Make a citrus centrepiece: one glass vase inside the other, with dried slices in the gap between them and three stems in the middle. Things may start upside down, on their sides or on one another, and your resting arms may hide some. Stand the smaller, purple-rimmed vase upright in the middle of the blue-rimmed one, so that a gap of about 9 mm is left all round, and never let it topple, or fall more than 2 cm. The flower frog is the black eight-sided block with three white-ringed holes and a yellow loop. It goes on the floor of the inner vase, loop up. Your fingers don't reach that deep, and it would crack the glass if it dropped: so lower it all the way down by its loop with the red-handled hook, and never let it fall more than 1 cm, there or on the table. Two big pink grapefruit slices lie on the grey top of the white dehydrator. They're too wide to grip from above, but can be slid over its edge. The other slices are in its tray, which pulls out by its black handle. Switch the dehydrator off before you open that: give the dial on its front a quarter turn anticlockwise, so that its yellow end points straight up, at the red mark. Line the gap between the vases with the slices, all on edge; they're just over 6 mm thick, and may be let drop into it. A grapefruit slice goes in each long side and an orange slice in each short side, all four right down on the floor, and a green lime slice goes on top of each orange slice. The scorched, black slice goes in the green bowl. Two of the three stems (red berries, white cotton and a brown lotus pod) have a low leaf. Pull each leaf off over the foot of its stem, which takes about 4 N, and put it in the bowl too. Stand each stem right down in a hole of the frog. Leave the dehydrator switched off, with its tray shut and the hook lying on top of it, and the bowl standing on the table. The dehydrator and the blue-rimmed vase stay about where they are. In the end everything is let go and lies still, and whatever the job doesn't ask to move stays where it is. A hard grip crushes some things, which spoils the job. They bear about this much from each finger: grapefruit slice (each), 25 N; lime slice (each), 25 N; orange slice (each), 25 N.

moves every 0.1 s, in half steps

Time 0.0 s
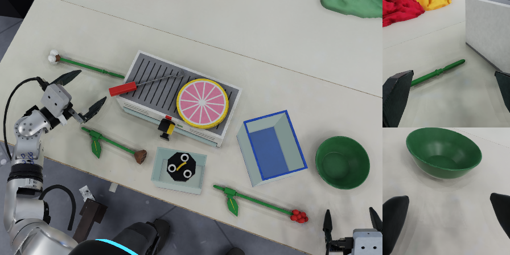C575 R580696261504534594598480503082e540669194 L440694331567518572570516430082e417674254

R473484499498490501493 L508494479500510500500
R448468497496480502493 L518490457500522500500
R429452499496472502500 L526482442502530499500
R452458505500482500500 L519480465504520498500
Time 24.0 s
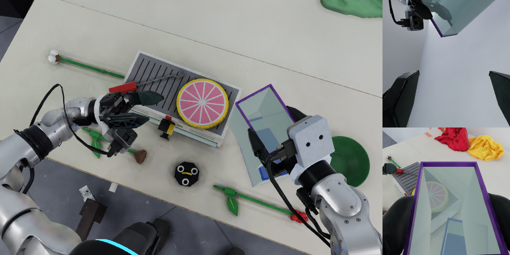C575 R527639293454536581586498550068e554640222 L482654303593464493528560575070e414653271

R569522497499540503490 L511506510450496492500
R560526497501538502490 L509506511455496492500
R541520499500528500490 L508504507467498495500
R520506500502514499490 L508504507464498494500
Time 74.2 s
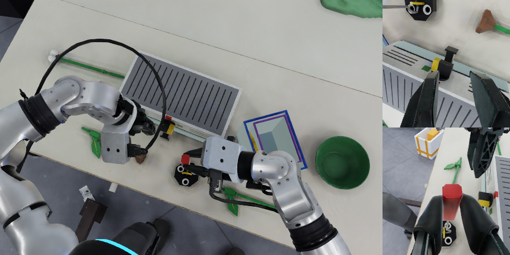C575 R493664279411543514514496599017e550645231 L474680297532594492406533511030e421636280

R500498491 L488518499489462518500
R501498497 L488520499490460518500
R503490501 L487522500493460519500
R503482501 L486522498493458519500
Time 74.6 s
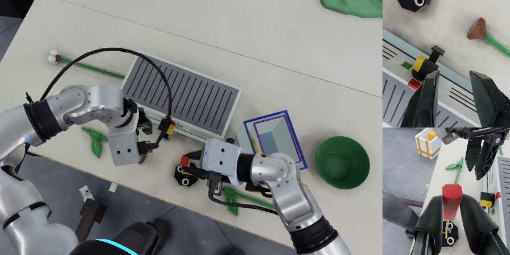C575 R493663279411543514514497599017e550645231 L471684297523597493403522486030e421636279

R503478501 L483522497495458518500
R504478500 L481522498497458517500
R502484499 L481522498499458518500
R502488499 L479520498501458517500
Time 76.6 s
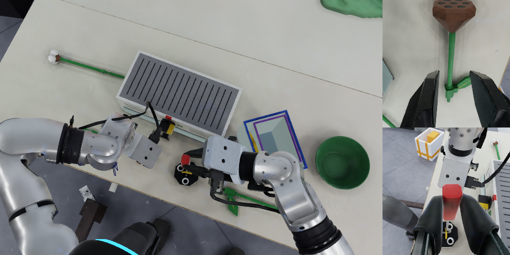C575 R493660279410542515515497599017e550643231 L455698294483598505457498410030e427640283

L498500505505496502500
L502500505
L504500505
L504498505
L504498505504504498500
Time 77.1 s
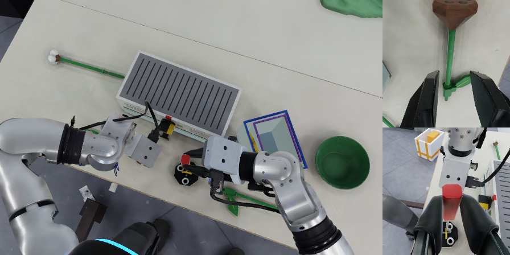C575 R493660279410542515515497599017e550643231 L455698294483598505458498409030e427640283

L504498505
L503498503
hold
hold
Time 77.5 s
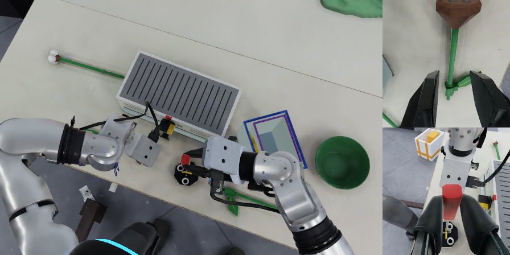C575 R493660279410542515515497599017e550643231 L455698294483598507458499409030e427641283

hold
R500488500 L497526503
R500476500 L493550508
R500466500 L491546509
R501466497 L497524512
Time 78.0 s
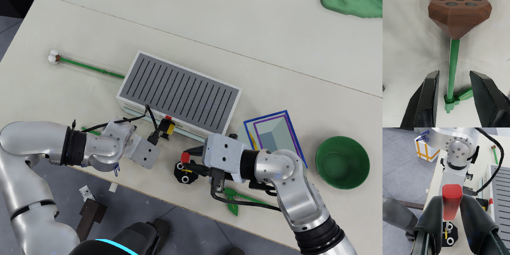C575 R493656279410542515515496599017e551641231 L454705295483598507457499410030e426644282

R514458502497508499490 L502508508
R527450507496518500490 L499504503
R536444512496524502490 L498502501502498499492
R539446513496526502490 L498502501502498499492
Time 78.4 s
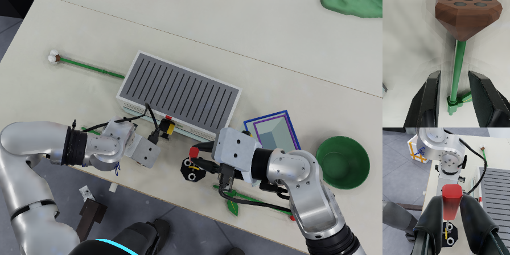C575 R498647280412542523524497597017e552636229 L454705295484598508457500410025e427644282

R540446515498526501490 L498502501500498500484
R542446516498526501490 L498500501500500500485
R546448514498528501490 L497500499500500500488
R549450515496528502490 L498500501500498500492
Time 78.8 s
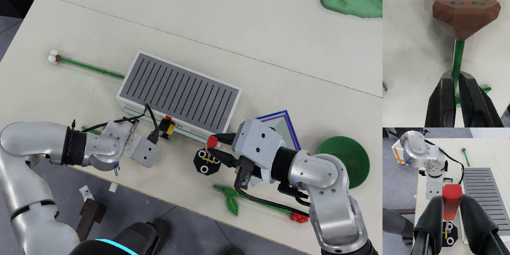C575 R505637282417542536539497592017e552630226 L454705296484598508457500410006e426644282

R551452514496530502490 L499500498500500500494
R551454516496530502490 L500500500500500500495
R554458517496530502490 L500500500500500500495
R555460519496532502490
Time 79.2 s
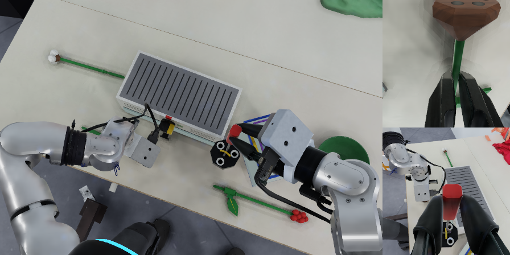C575 R513628285424542549553497585017e552625224 L454705296484598508457500410006e426644282

R561464518496534502490
R566468518498534501490
R569478521497536499490
R572488522497538499490
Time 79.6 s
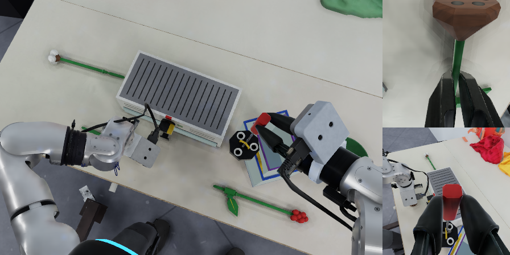C575 R522622287433540562567497574017e552622223 L454705296484598508457500410006e426644282

R574502521495538498490 L499470498
R574508523496538500490 L499440498
R574518523495536498490 L486442508501484502494
R574526521497536497490 L469466514500468504494
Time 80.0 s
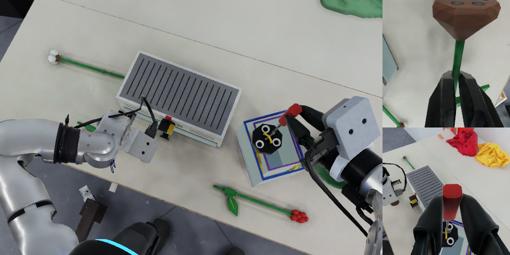C575 R533622291446541574581498559017e552621222 L453697297483598509461502408006e425640282

R553524515497526497490 L455484523500456504494
R527514507497514499490 L451482533503452503494
R511502504 L449484537503452503494
R508504503 L447488538503452503494
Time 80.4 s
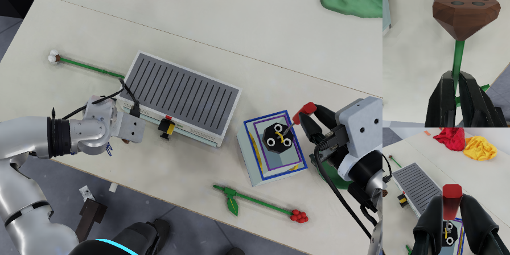C575 R537624292453542578585498553017e552622221 L444695302478598505487502401006e422638280

R507504501 L441490540503452501494
R505504502 L438492542502452499494
R503504501 L433500542498452496494
R503504501 L437504540498458496494
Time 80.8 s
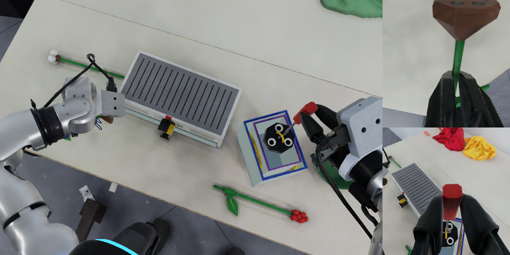C575 R538624292453542578585498552017e552622221 L433694309477597500514503401006e420638279

R503504501 L449504532500468496494
R503504501 L457508526499476494494
L464512518499480494494
L469512519499482494494
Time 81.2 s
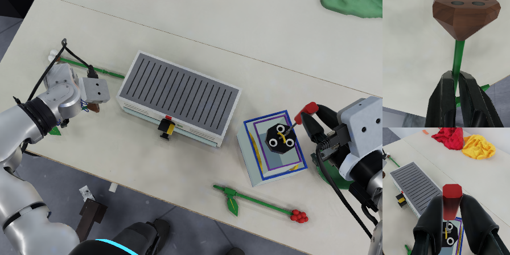C575 R538624292454542578586498552017e552622221 L426696312480598495529501404006e420639279

L476510515500486496494
L480508514500490496494
L483508510498492496494
L484506509498492496494
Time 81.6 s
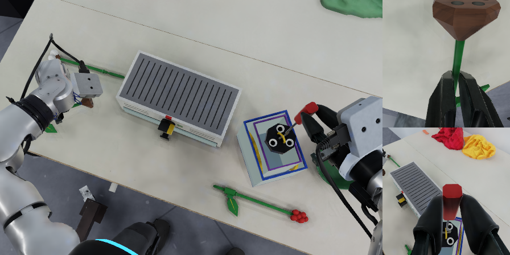C575 R538624292454542578586498552017e552622221 L422698315481598494534501406006e420640279

L486508508499492498494
L485506507501490497494
L487506506501492497494e506496504
L492502506501494497494e506492504
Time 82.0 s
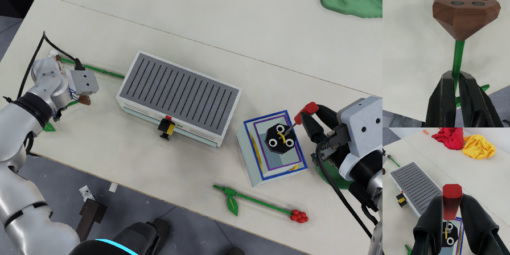C575 R538624292454542578585498552017e552622221 L421699316483598494538501407006e421640279

L494502501
L494504496
hold
hold
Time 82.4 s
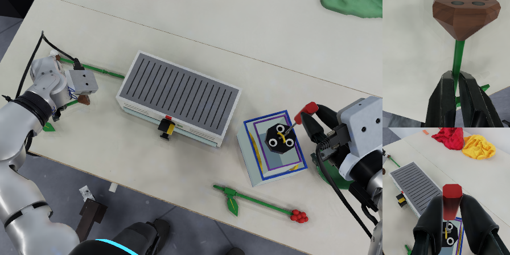C575 R538624292454542578585498552017e552622221 L420699316483598493538500407006e421640280

hold
hold
hold
R500504500500514500490 L497520503500500500494
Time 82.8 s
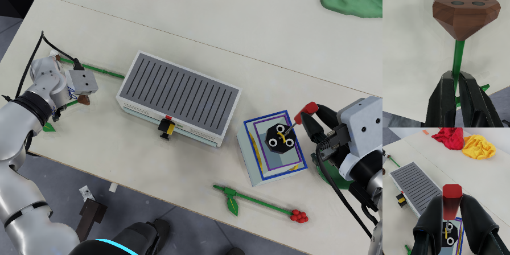C575 R539625292455542579586498550017e552622221 L420700316483598493538500408006e421640280

R500508500500526500490 L497540503500502500494
R494508496500534500490 L498540501
R493502494503534501490 L503524503
R493512494501522502490 L503510503
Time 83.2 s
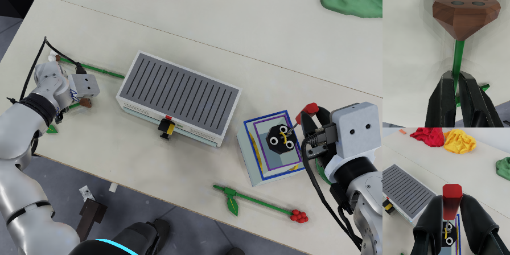C575 R539628293472543586595497532017e553625220 L420705316483598493537500407006e422643280

R493520494501508502490 L502506499
R494544496 L501502497499500498525
R497558497 L501502497499500498524
R493542499506498499490 L501502497499500498518
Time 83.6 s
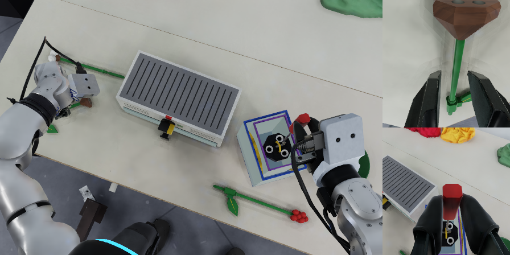C575 R539637292474546585596499530017e554629217 L420705316483598494537500407026e423643280

R491536500508498498490
R494546501508498498490
R497544499
R497540503507498497490
